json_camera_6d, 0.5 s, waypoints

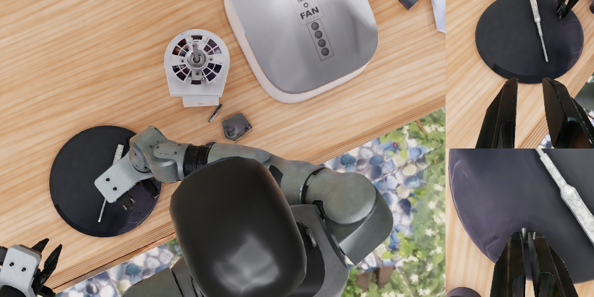R -162 58 1056, -26 36 90, -61 -78 14, 4. L -295 170 954, 33 -58 74, 91 41 -8, 20. Camera 1088, 0 -15 -99
{"right": {"position": [-0.162, 0.058, 1.056], "rotation": [-0.748, 0.514, -0.420, -0.612, -0.778, 0.138], "gripper": 0.004}, "left": {"position": [-0.295, 0.170, 0.954], "rotation": [0.259, -0.699, -0.666, 0.909, 0.411, -0.078], "gripper": 0.020}}

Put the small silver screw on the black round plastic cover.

{"right": {"position": [-0.164, 0.057, 1.055], "rotation": [-0.741, 0.527, -0.416, -0.619, -0.776, 0.121], "gripper": 0.000}, "left": {"position": [-0.295, 0.169, 0.954], "rotation": [0.261, -0.700, -0.665, 0.909, 0.411, -0.075], "gripper": 0.021}}
